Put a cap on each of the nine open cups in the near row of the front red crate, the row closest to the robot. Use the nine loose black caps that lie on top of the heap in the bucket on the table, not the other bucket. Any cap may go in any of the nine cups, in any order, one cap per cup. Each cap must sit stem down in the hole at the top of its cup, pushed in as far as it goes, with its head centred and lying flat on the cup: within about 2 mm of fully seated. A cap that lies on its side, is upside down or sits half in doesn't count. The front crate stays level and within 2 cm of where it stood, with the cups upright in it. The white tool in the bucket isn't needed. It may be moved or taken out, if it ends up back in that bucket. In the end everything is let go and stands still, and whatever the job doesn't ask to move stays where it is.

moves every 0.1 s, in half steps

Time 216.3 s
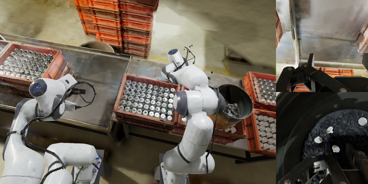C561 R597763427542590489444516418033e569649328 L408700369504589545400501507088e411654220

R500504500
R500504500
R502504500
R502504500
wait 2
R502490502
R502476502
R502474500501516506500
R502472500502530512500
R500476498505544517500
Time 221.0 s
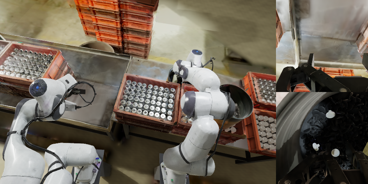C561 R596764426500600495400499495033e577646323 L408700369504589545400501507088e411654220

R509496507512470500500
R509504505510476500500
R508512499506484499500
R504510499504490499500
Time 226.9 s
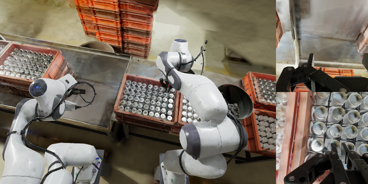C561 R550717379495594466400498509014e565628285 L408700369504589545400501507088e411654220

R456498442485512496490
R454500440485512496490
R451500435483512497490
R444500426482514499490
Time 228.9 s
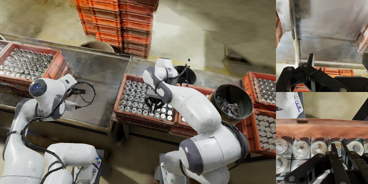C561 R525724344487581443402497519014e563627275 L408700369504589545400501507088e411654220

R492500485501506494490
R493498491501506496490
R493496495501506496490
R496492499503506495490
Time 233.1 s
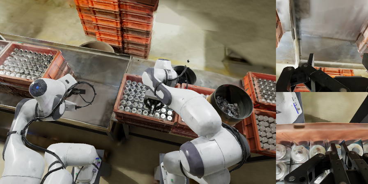C561 R524724343487582444403500523014e563627273 L408700369504589545400501507088e411654220

hold
R502498498
R503500495
R503500495
R503500495
R503500495
R504500497
hold
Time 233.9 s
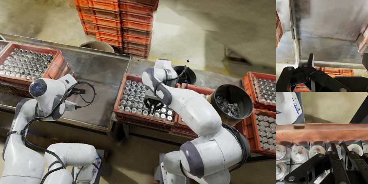C561 R524724343487582444403500522014e563627273 L408700369504589545400501507088e411654220

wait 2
R502504500
R502508498498498500490
R502514498496498501490
R503520495494498499490
R504520497494500499490
R504518499
R502516500
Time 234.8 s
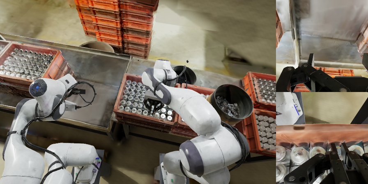C561 R524725342487580442402500522014e563627274 L408700369504589545400501507088e411654220

R502512502
R502510502
R502510502
R502508502
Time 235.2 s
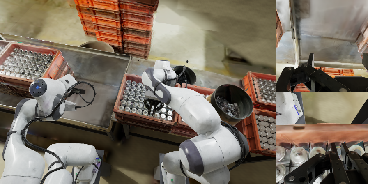C561 R524726342487580441402501522014e563627275 L408700369504589545400501507088e411654220

R502508502
R502506502
R503502504
R503502504
R503502504
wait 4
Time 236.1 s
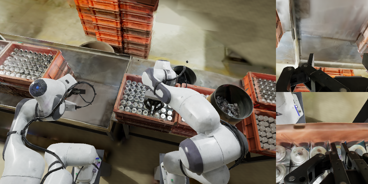C561 R524726342487580441403501522014e563628276 L408700369504589545400501507088e411654220

R500502502500498502514
R500502502500498502511
R500502502500498502511
hold
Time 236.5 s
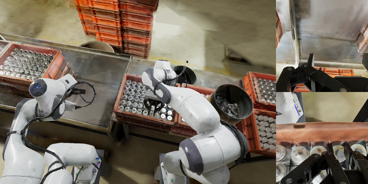C561 R525726342487580441403501522025e563628276 L408700369504589545400501507088e411654220

hold
hold
hold
hold
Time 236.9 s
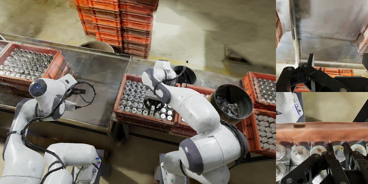C561 R525727342487580441402501522025e563628276 L408700369504589545400501507088e411654220

hold
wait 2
R506474515502508500500
R513448532506516497500
R531444554510528496506
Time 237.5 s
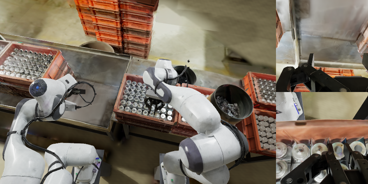C561 R526725345485581443403500524025e563628276 L408700369504589545400501507088e411654220

R545444566511538494506
R543452554509536494505
R547462555511540492500
R546468558513544492500
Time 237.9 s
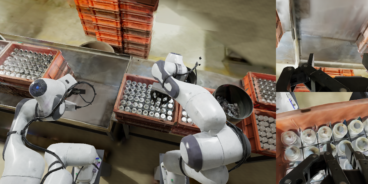C561 R534721355477584450409500541030e564627276 L408700369504589545400501507088e411654220

R531472542511534492500
R533470543513538490500
R536468547513542490500
R543466554514550488500
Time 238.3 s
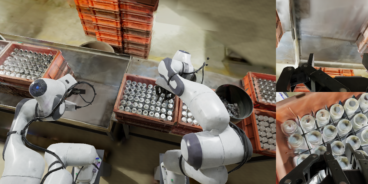C561 R540721364473588460418500557030e565627276 L408700369504589545400501507088e411654220

R550464557516554487500
R549462555516554485500
R547462553514554486500
R542462550512554484500
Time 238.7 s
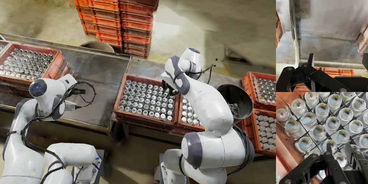C561 R548720375470592474435500576030e566627276 L408700369504589545400501507088e411654220

R544464550512556484500
R544464550511556482500
R544466548509556482500
R544464546509554480500
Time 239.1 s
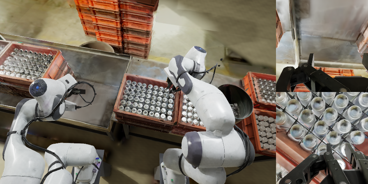C561 R556719384473595487457501591030e566627276 L408700369504589545400501507088e411654220

R542466546507554481500
R542468548507554481500
R540470550505554481500
R541472552503556481500
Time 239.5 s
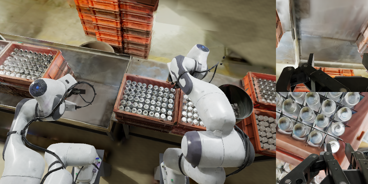C561 R564717391480598496482500598030e566627276 L408700369504589545400501507088e411654220

R539474557501556482500
R540478560499556482500
R540480562499554482500
R541482564497554482500
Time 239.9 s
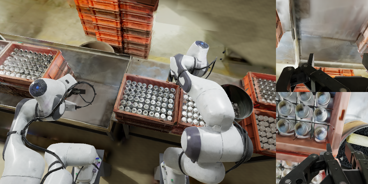C561 R571716399490600501508500600030e566628281 L408700369504589545400501507088e411654220

R543482566497556482500
R543482566496556485500
R543482568496556485500
R543486568494556485500
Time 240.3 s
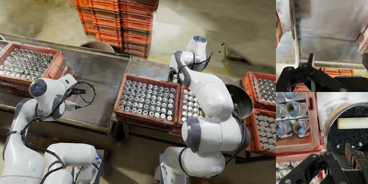C561 R579716409500600501534499594030e568629290 L408700369504589545400501507088e411654220

R543488566491556483500
R544496560490556485500
R546504558488556486500
R544518550488556486500
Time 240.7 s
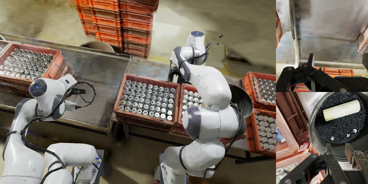C561 R586719417507600495557500582030e572633301 L408700369504589545400501507088e411654220

R545530541488556486500
R541546528486556486500
R537554516486556486500
R529562504484556486500
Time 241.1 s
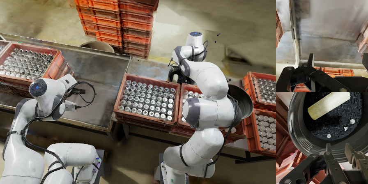C561 R594730421511598486576501565030e575638313 L408700369504589545400501507088e411654220

R521562495484554486500
R511540492488542490500
R507532491491536491500
R504522487493532491500
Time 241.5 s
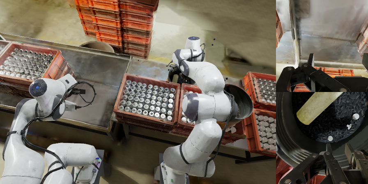C561 R597742420511597477587502549030e577643320 L408700369504589545400501507088e411654220

R504516485493530491500
R502512486493526493500
R498504488495520493500
R496500490495516495500
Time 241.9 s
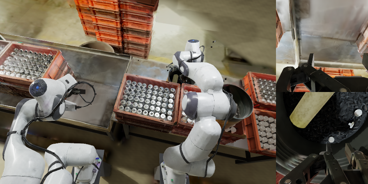C561 R598748418510596473592501540030e577645322 L408700369504589545400501507088e411654220

R494496491497514494500
R495494493497512494500e478500503
R497494492497512496500e476498502
R493496493499512496500
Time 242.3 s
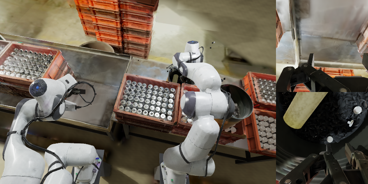C561 R600750417512595471593499538030e576646324 L408700369504589545400501507088e411654220

R485498494500512500500
R481496495500512502500
R481492497503512504500
R481488497503512504500
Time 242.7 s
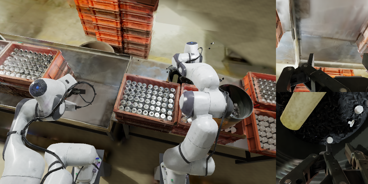C561 R601752416513594470593499537030e575647325 L408700369504589545400501507088e411654220

R482484499503510504500
R479482497503510504500
R479482497503510504500
R480482499503510504500
R484482499502508502500
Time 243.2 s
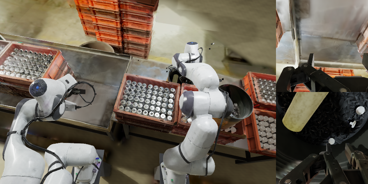C561 R599752416511595470594500535030e575647324 L408700369504589545400501507088e411654220

R489482498
R493484497
R497488494
R499494492
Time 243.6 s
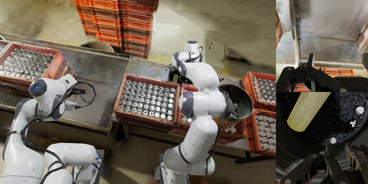C561 R598750417510595471594500533030e574646324 L408700369504589545400501507088e411654220

R501500494
R501504494
R499504496
R500504498
R500504498
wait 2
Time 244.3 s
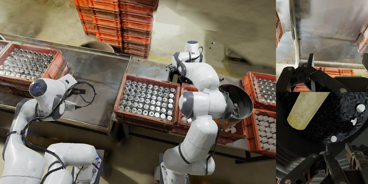C561 R598750416510595470594500533030e574646323 L408700369504589545400501507088e411654220

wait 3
R504524499502500500494
R508544497502500500494
R508550497502500500495
R509552494
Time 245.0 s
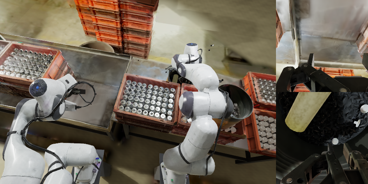C561 R598754414510595470594500533024e574646324 L408700369504589545400501507088e411654220

R511548494
R512542496
R510536496e487508510
R508526501e485508510
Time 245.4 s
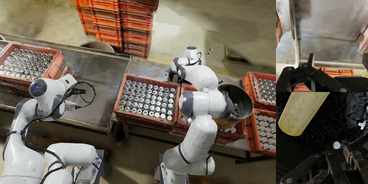C561 R599760412510595470595500532025e574646324 L408700369504589545400501507088e411654220

R506522501
R502520502
R500522500
R502520502
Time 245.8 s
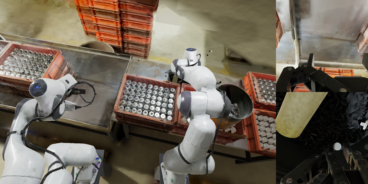C561 R599762411511595470595499532025e573646324 L408700369504589545400501507088e411654220

R502518502
R502518502e485506508
R503514504e485506508
R503512506
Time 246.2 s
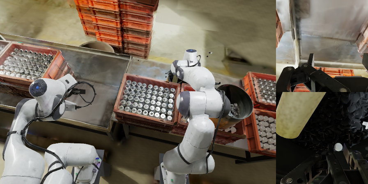C561 R600763410510595470595499531025e572646324 L408700369504589545400501507088e411654220

R501510508
R502508510
R503508508
R503506506
